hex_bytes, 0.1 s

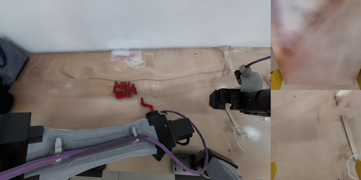R 314 403 137, 5 96 29, 99 0 -15, 92. L 34 517 23, -3 100 -1, 77 2 -64, 87. Camera 555, -2 90 43, 100 2 0

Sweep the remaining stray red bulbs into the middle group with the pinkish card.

8008008008008008000028038128317FF7FB8103D6
